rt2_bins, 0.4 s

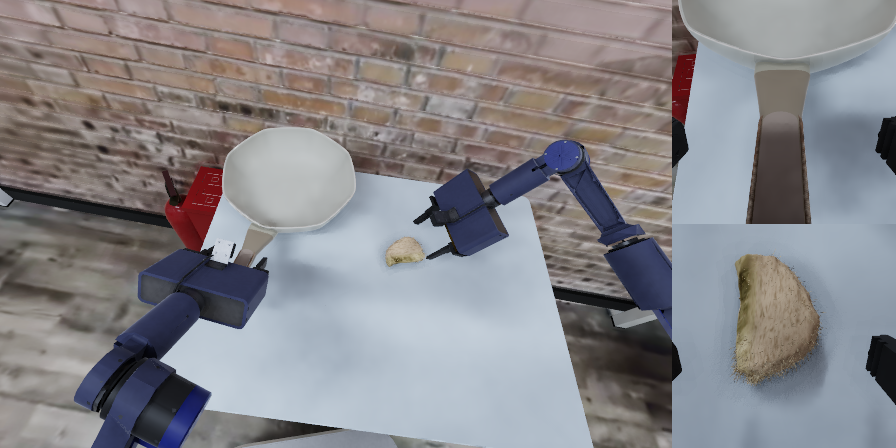R 637 -302 72, -2 55 -83, 100 5 1, 82. L 587 82 144, 71 -28 -64, -37 -93 -1, 82. Base. Head -9 59. Camera 328 -12 660, 51 -14 -85, -13 -99 9

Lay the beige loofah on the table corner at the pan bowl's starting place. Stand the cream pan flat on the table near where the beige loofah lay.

0 128 137 115 128 128 128 0 133 126 115 128 128 128 0 128 128 128 128 128
